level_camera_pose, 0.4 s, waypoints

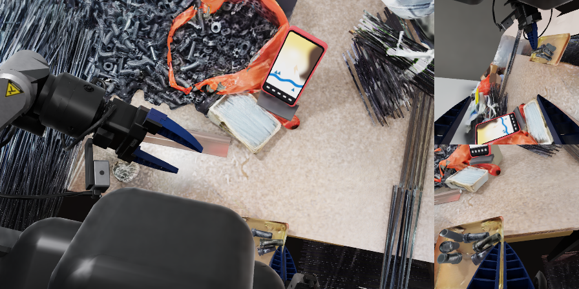R 124 1003 -53, 6 55 83, 95 22 -21, 4. L -56 821 112, 87 33 -37, -42 88 -22, 102. Camera 1032, 0 99 16, 100 0 0
R531751237506555583595522479004 L486705278587533463458588478102

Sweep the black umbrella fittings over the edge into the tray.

R540750244502556583597521484000 L486705278587533463458588479102
